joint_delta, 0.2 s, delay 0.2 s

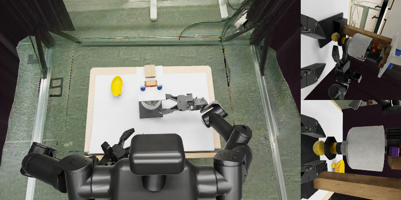R joints -29 -34 63 -53 -42 -36 59, 415 -39 98, 5 97 -23, 100 -5 2, 59. L joints -38 60 -126 -112 38 -54 42, 239 67 161, 73 -63 -25, -52 -76 38, 62. Camera 3 16 1334, 34 -1 -94, -2 -100 1

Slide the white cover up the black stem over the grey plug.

R600458472461459427424499 L500500500500500500500501
